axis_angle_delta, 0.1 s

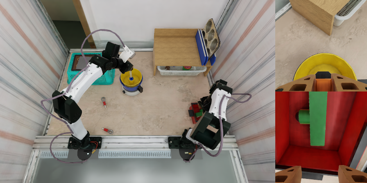R 168 -410 105, -2 1 -100, -98 -22 2, 36. L 403 26 255, 47 -56 -68, -77 -64 0, 14. Camera -168 -28 960, 48 1 -88, 0 -100 -1

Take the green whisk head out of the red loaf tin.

right position: 0.1 0.0 -0.3; rotation: 0.17 -0.98 0.13 0.4; gripper: 3.6
left position: 0.0 0.0 -0.2; gripper: 0.0
